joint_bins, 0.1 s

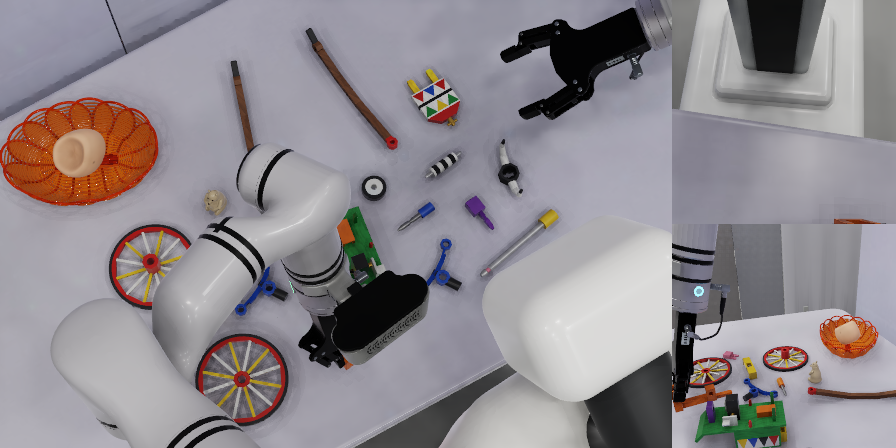R joints 22 99 -49 -47 -104 -104 78, 351 -224 172, 27 83 -48, 95 -32 -2, 64. L joints -63 -99 140 75 99 85 -69, 221 79 67, -27 -2 -96, -9 100 0, 21. Camera 14 224 1205, 28 -17 -94, -53 -85 0

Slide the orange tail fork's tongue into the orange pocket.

128 128 128 128 128 128 128 255 121 131 122 129 126 133 101 0
